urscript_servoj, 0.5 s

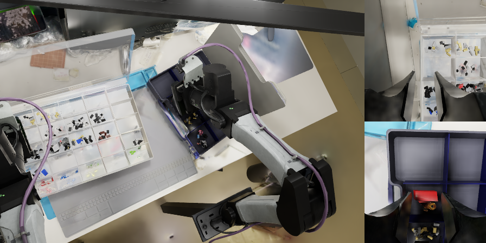R joints -1 91 50 -10 -9 -10, 376 -216 68, 63 14 -76, 21 -98 -1, 45. L joints 3 90 55 -7 5 5, 411 238 109, 74 -5 -67, -7 -100 -1, 28. Camera 209 135 936, 10 -35 -93, -39 -88 28
servoj([-0.0126, 1.5804, 0.8759, -0.1749, -0.1518, -0.1754]) # right
rq_move(124) # right
servoj([0.0476, 1.5671, 0.9513, -0.1183, 0.0837, 0.0897]) # left
rq_move(173) # left

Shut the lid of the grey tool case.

servoj([-0.1771, 1.2794, 0.9008, -0.4961, -0.2664, -0.2701]) # right
rq_move(167) # right
rq_move(172) # left
